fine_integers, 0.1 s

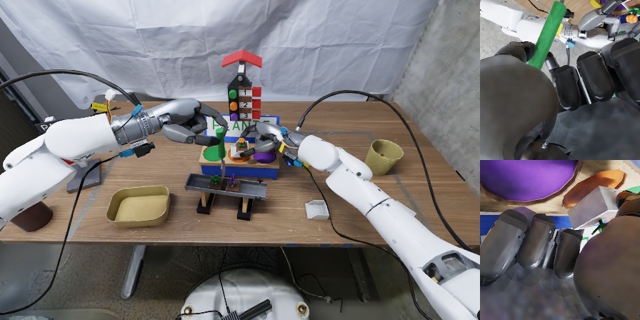R 574 25 104, -3 61 -79, -100 -5 0, 49, tips -74 -137 221, -75 -199 222, -31 -144 124, -10 -148 122, 4 -150 110. L 420 73 285, -24 -82 -53, 96 -28 0, 13, tips -47 149 222, -46 172 223, -23 143 133, -4 147 129, 10 155 118. Camera 42 15 612, 69 3 -73, 3 -100 -1
57417,2457,10392,-18934,18109,6448,4908,-7447,-13674,22069,-7498,-19942,22209,-3143,-14395,12387,-992,-14803,12156,447,-14952,11034,42016,7284,28486,18634,13966,-10363,1336,-4732,14882,22221,-4574,17157,22294,-2283,14350,13286,-372,14741,12937,1047,15454,11755

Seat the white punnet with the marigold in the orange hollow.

57508,2555,9980,-18928,18111,6446,3194,-7448,-13669,22069,-7494,-19933,22209,-3139,-14387,12402,-992,-14803,12156,447,-14952,11034,42018,7285,28491,18638,13982,-10364,0,-4749,14868,22228,-4600,17219,22324,-2277,14342,13300,-372,14741,12937,1045,15458,11751
